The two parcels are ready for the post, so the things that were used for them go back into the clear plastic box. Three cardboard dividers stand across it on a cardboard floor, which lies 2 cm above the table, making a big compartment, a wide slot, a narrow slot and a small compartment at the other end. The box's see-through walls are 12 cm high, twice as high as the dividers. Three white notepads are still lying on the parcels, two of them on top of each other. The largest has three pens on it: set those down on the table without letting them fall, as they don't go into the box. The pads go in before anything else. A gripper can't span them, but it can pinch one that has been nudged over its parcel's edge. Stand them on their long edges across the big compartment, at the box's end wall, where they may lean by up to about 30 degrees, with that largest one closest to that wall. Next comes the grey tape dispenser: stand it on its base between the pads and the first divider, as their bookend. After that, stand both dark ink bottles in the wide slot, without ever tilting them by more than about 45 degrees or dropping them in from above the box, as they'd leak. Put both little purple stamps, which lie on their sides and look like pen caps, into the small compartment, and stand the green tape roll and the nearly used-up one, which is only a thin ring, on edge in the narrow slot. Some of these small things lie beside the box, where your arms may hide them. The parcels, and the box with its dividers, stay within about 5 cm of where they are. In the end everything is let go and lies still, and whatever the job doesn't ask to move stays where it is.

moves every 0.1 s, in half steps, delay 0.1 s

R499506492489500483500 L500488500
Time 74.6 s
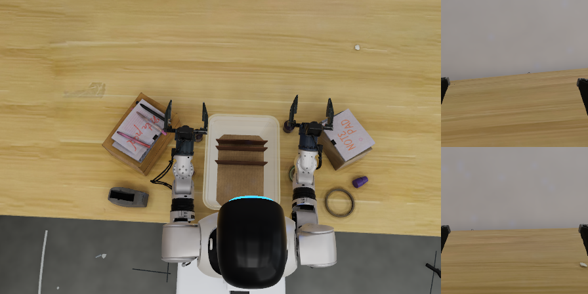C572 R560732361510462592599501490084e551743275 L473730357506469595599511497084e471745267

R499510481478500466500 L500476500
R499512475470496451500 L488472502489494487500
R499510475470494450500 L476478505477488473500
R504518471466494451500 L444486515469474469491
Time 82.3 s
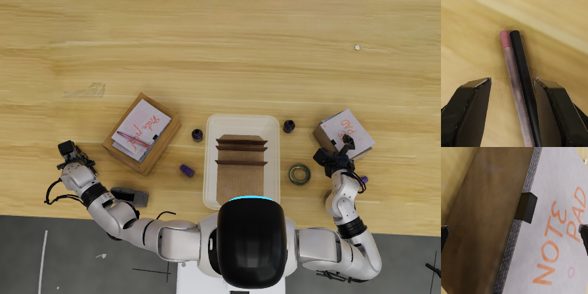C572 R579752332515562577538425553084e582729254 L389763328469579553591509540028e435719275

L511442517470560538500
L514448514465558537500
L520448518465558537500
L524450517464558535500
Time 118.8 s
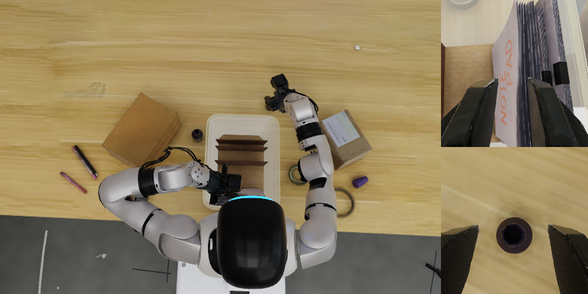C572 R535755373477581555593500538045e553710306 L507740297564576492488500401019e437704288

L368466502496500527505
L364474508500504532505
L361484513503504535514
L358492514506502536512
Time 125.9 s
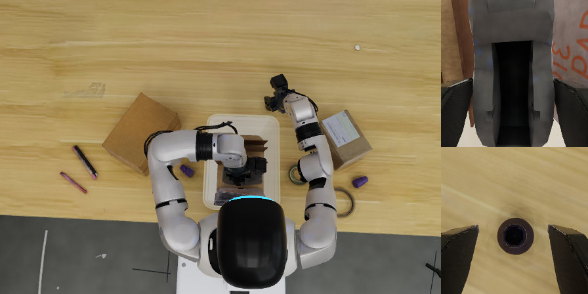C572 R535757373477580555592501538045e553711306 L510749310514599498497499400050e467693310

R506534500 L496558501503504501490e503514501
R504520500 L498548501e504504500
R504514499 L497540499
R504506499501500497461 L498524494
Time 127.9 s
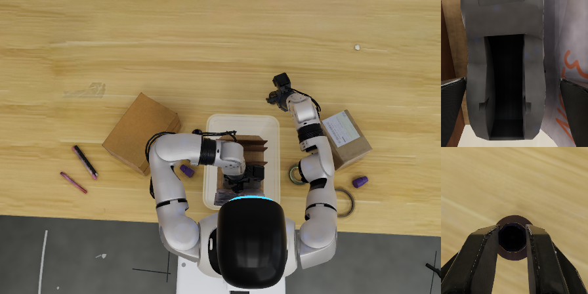C572 R535752377472575560591500542016e554710306 L509758308513599499496500400060e467694310

R435366461507434497490 L485396566504494477500
R426388413496430495490 L458404598516496475500e417440457
R418404388490432495490 L442414606523502476500
R416434367484434498490 L417436601515502479495
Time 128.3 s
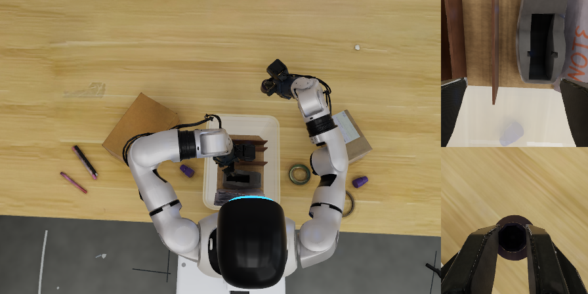C572 R527731370454574550571496571016e559701307 L503741319524597501501501400060e457685305

R413446358483434500490 L403450593504500481495
R418472354486436501490 L390478592491504482492
R419488353490438502490 L382502589483512483495
R422522365497440503490 L414550578492534484492
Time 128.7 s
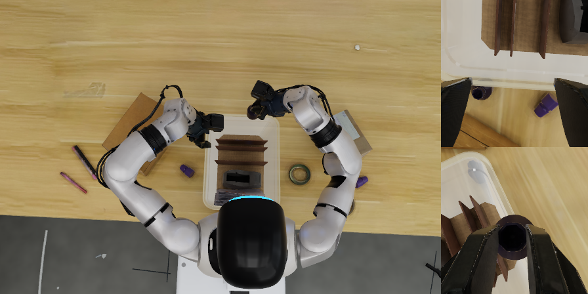C572 R515726347444580522541503591016e564698305 L486735334537593498502497400053e447684299

R427542383504442505490 L449580569508550482494
R445554425510452505490 L482594548515546490500
R459554460514458503490 L491584538519532495500
R476550488511476502490 L490544525515516501500
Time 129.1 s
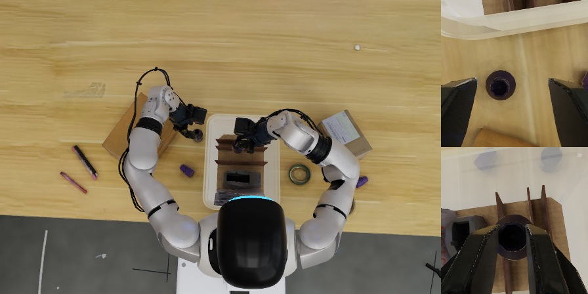C572 R506737328441581503513505599016e566706303 L480751342543589485477494403046e453698305

R482544498508486503490 L489514517509506501500
R486520501505494507490 L487492511507500502500
R488498507507496506490 L494494507
R488484507507496506490 L498496505
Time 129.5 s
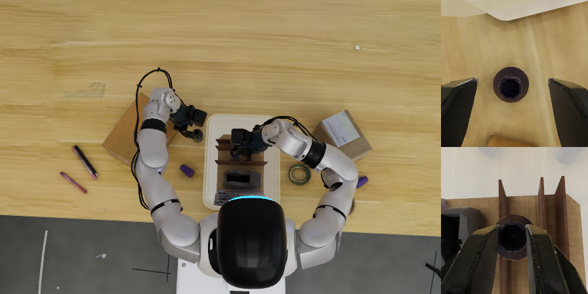C572 R505746327442582500505503600016e566710302 L479756344543589486472498404046e458703307

R489484504505498507490 L497496508
R487482505505498507490 L498496505
R487480505505498507490 L500496504
R489482504505498507490 L501496502
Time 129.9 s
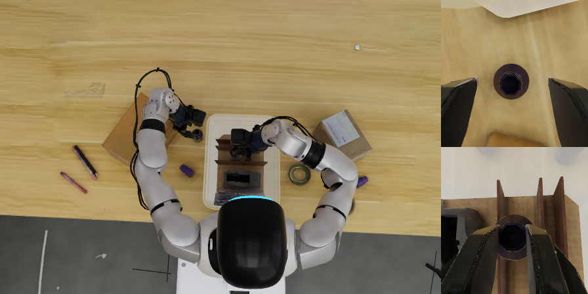C572 R505746327442581501505502600016e566710302 L479755344543589487472499404046e457703307

R492488501
R496494500
hold
hold
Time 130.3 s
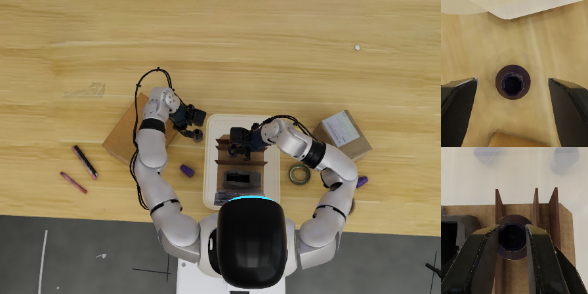C572 R503744327440580502504500600016e566710302 L479755345543590487472500404046e457703307

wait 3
R498504501 L499522503500492504500
R497508503 L497542503501484508500
R499522503 L498546501500486506500
R501538504 L500540496500494504500
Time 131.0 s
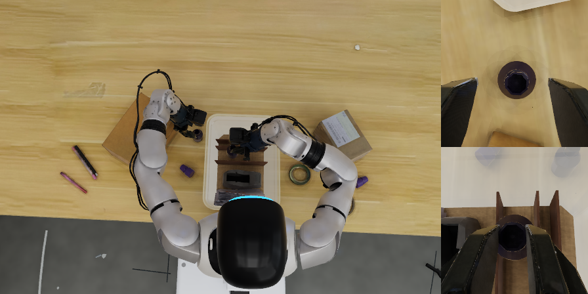C572 R503745327439579502504501600016e566711302 L479759346541591490477500403046e457704307

R503546503 L499522498
R501546504 L499512498
R501546504 L499506496497500499460
R501546504 L500506496497500499460
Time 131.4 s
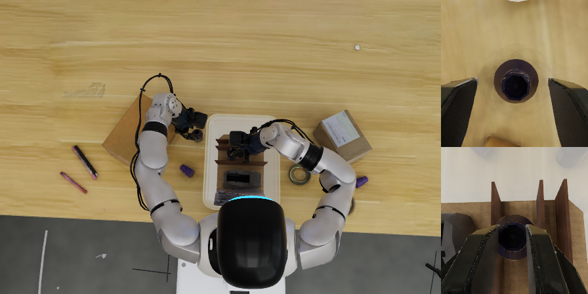C572 R503752327439579501504502600016e566714301 L478762346540591492479500402039e457705306

R501530504 L502506495497500499475
R503516501 L503504497499500498490
R503506501501498497514 L503504497499500498490
R502504499499498498511 L503504497499500498490
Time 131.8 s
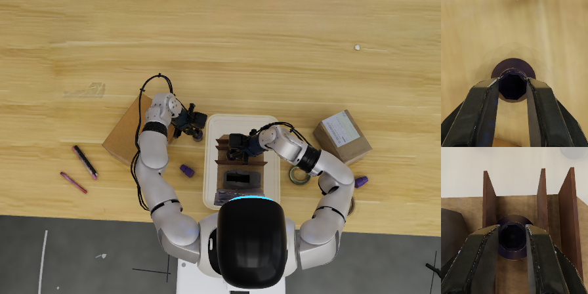C572 R503756328439579502504501600017e565716300 L478762346539591491479500402017e457705306

R503504501499498498507 L503504497
R503504501 L501504497
L501504497
L503504497
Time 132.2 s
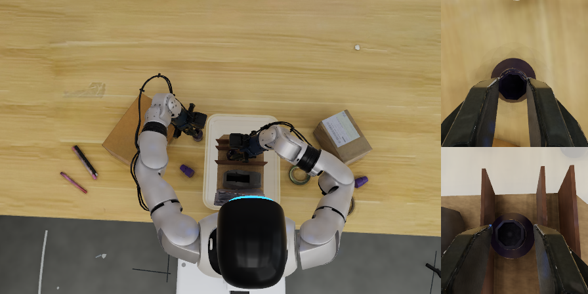C572 R503756328439579502504501600026e565716300 L478762346540591492479500402017e457705306

L499462496496502506490
L495420498494502511490
R506464498503494501500 L486378497499500520490
R512428498506488504500 L478362498505494524490
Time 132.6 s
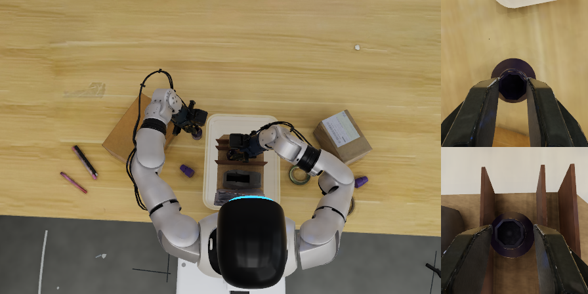C572 R503756328440580502503500600026e566715300 L478754346536593490478498402017e455699306

R549406488508478503500 L484360487510488526490
R581406477506472504500 L495364481515484527490
R608422469508470499500 L531386464514482518490
R612434463507470495500 L566408455513484510490
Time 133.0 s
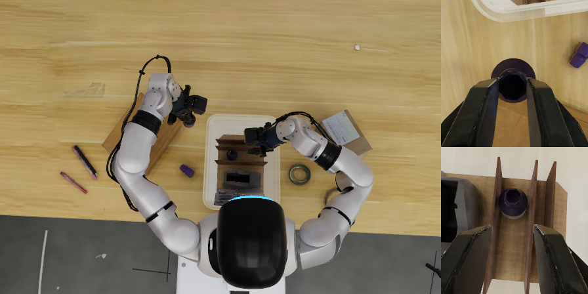C572 R515742327441580500493495600026e575706297 L476728344524597500486504401017e451682301

R620452462508476488500 L603454445505488496490
R625464462509480484500 L623484448501492485490
R631480462511484479500 L631518449496498478490
R633490466514486475500 L630532454494500474490
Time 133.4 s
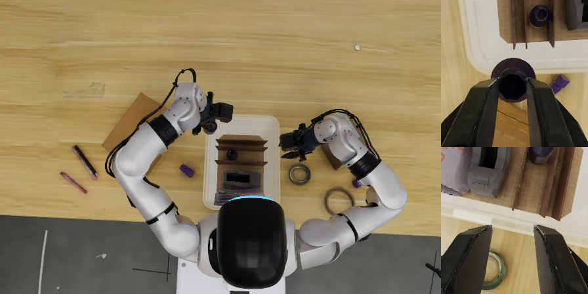C572 R538734321448586496480492598026e586697284 L494722335525597503491506401017e454676300

R635504467514490471505 L616552462492498475490
R637512471516492468505 L609560466493496477490
R635524471517494468506 L576558481495492482490
R634534474517496468500 L548552492498488488490
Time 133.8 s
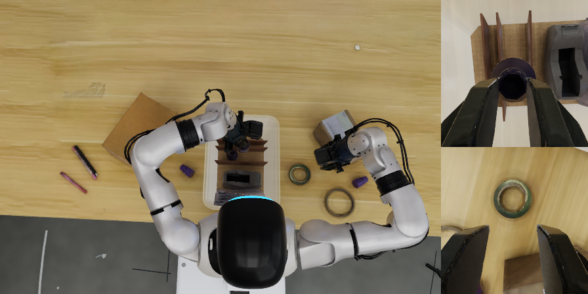C572 R563736314466594501473489596031e591690270 L514734327537593496492499400017e461683307

R632548477518496469500 L521546505502490495490
R631558479518496469500 L511542506503496497490
R628574482518492474505 L504520511506498498490
R624584482517490476505 L502504512506500498490
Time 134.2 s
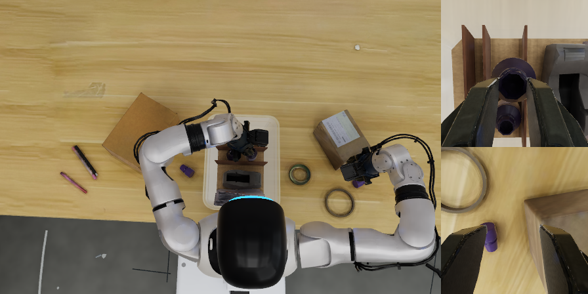C572 R585745311483598511467484593035e591686264 L517744325540592495496496400017e463691309

R593590485513488484500 L504494511506500498490
R567590485509486490500 L504492509
R539556489504492494500 L503492507
R529524487500500494500 L503490507
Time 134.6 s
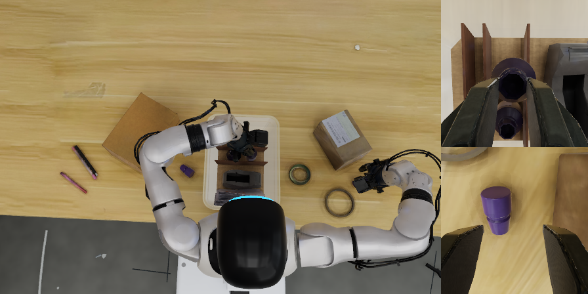C572 R598760310488597519458478588038e592692266 L518745326540592496497497400017e463692309

R519502488498504494500 L503492507
R515502490 L502492506
R513500490 L501494504
R513500490 L503496501
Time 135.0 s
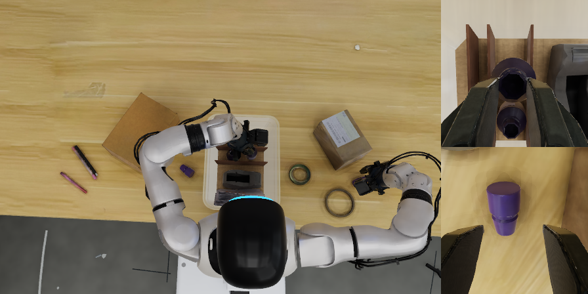C572 R599762310489598519456478587038e592694267 L518745326540591497497498400017e463691309

R510500492
R507500497
R504500499
hold
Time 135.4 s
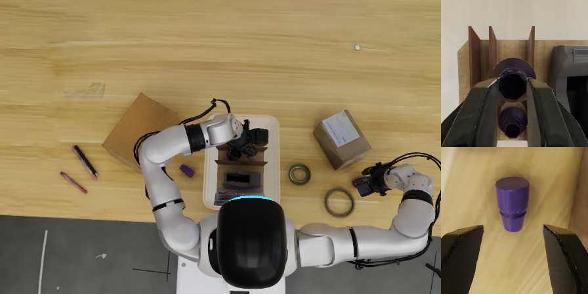C572 R601762309491598518457480588038e592694267 L518744327541591498497499400017e463691309

hold
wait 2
R501520504 L501504502500502500490
R505540507501498502500 L503508503
R507550508 L503522503
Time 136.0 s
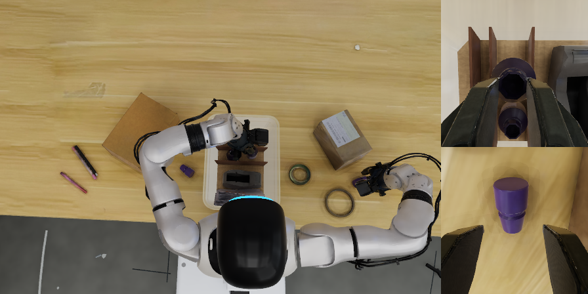C572 R600764309490598519458479588038e592695267 L518744327541591498496499400017e463692309

R507544506 L499538503
R505526502 L496546501
R504512500 L497546503
R503504501499498498470 L496546501
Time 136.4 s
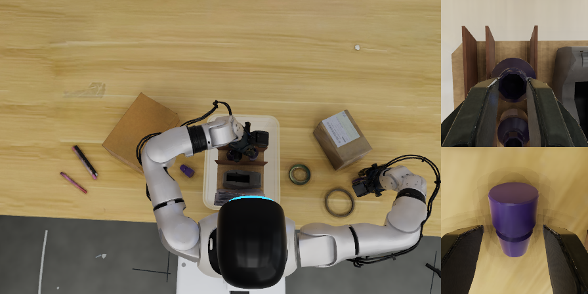C572 R601770310489598519457479588038e592701270 L519750327541591497496499400017e464695310

R500502500499498498470 L496548501
R500502500499498498483 L496532501
R497502499500498500487 L498518501
R500502500500500500487 L498508501501502502514
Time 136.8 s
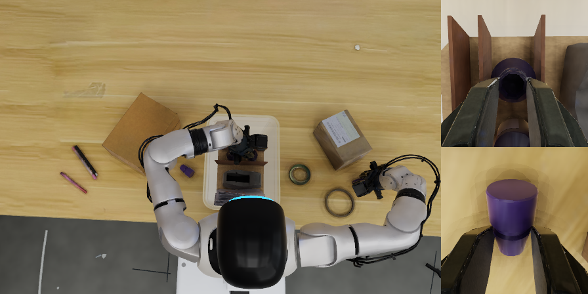C572 R601771310490598519457479588022e592701270 L519756327541591497496499400017e464698310

R500502500500500500487 L497506499501502502511
L497506497498502501508
L497506497
L497504499
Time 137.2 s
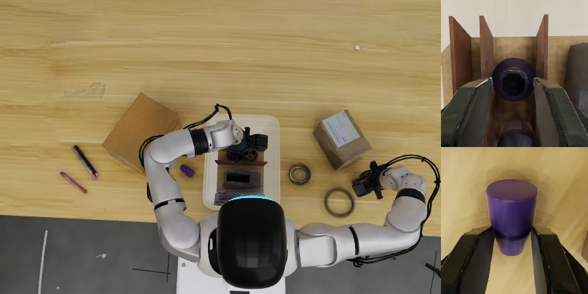C572 R601771310490598519457479588022e592701270 L519756327541591498495500400027e464698310

L496504500
R486460497492506501490
R474420493487512501490
R425398495481514512490 L497476499498502507500
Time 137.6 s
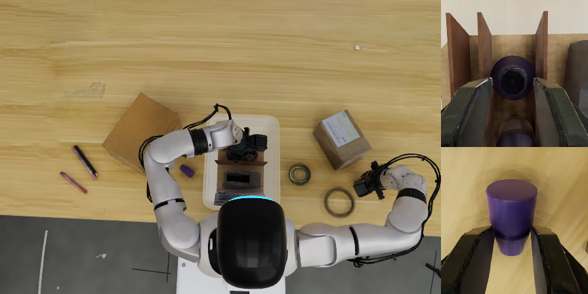C572 R602767309493599515458483589022e592698269 L518757327541591497495499400027e464698310

R385402497476512522490 L497450499499504515500
R360410498475510529490 L470422499493510516500
R357412497475508529490 L441410493487516511500
R358414506479508528490 L409414497489520498500
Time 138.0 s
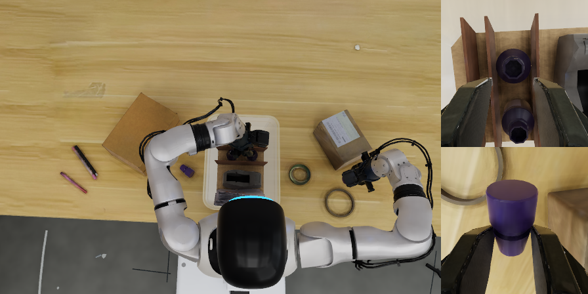C572 R585751309484599502466492594022e591689266 L515747328534594494491497400027e464691309

R361414513480510527490 L396426493490522487500
R364416525486512525490 L384446494497524486500
R369418534490514523490 L383458492503528492500
R374428547497516520490 L378484489511530506505
